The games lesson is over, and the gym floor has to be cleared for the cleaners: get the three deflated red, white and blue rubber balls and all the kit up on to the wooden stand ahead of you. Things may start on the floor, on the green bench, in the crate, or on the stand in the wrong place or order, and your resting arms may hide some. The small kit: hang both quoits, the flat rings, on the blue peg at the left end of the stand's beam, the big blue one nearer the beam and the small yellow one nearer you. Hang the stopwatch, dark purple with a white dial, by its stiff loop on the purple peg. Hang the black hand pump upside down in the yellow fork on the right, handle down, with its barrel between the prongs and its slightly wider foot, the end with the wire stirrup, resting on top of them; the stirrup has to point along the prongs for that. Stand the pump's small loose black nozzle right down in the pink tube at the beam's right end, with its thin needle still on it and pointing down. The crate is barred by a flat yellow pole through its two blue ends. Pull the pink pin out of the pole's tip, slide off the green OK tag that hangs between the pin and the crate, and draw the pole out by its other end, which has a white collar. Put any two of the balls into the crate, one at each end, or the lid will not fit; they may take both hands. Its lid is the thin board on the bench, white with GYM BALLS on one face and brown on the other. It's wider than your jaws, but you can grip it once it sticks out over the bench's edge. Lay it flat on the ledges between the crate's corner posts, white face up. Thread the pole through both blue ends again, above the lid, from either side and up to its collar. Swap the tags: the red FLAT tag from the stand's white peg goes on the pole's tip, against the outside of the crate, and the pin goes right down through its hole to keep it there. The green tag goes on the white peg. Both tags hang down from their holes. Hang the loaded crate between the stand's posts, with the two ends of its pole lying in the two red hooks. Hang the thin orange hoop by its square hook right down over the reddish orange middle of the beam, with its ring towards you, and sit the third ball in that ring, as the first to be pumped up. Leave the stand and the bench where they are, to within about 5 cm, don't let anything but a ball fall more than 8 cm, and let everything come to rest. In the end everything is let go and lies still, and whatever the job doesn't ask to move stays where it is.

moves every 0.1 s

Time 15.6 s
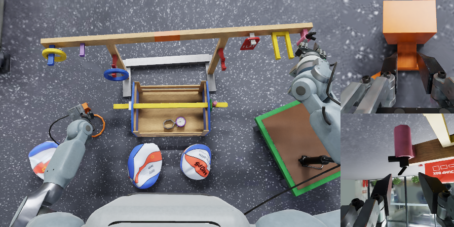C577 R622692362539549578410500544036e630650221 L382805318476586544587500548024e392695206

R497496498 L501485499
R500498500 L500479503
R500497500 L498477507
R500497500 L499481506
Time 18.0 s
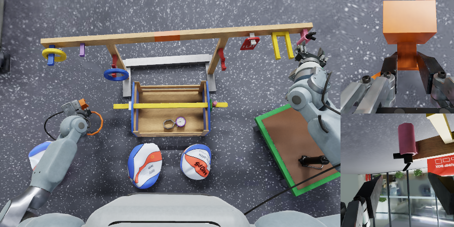C577 R623692357542543580412498547062e631647217 L385787319478587545589498546024e383687203

R495515476504503499505 L517467508502504498490
R497513477505503499500 L519468507501504498490e487487502
R497510485503502500500 L511479505e487488505
R497511485502502499500 L512478506502503499490
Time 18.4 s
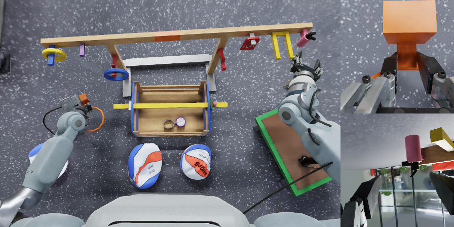C577 R622696350546538581414496551065e632645213 L390777322481586547590496543024e379684204

R498509482504503499500 L516474505501503499490
R496515477504503499500 L518467508501504498490
R497510485 L513478507501503498490e488486507
R498512485501502500500 L511477507502503499490e486484509
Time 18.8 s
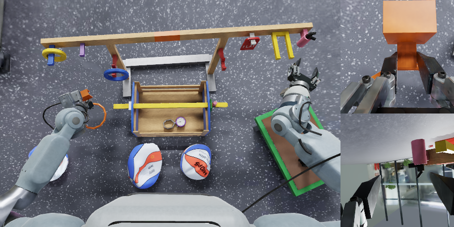C577 R622698343550531581416494554065e632645211 L396766324486586549592493539024e375680205

R500509482503503499500 L515473505501504499490
R498515478503503499500 L520467508502504498490
R497512485 L512477507
R497512485501501500500 L512478506501503499490e489485510
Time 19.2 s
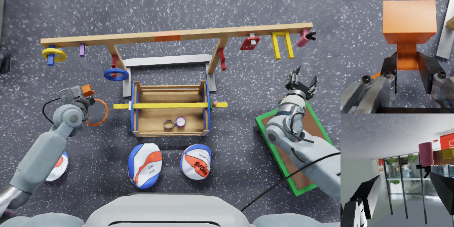C577 R622701337553527580418492557065e632645210 L402756326490586550593490535024e373676207

R499511483502502499500 L515473505500504499490e486480513
R499516478501503499500 L516465509502504499490
R498512486 L513478506502503499490
R498512486500502500500 L512478506501503499490
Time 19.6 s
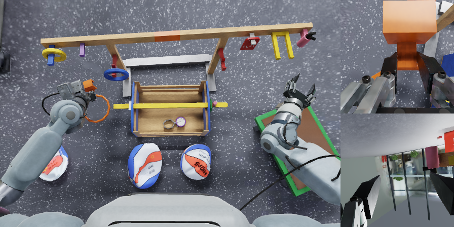C577 R623705330557524579420492560065e632647208 L407746328493585552594489531024e369670211

R499512483501503500500 L515473506501503499490e491485512
R498517479501502500500e496513489 L517464510502504498490e490481515
R498512486e496512488 L511478506501503499490
R501513486500502500500 L513479506502503499490
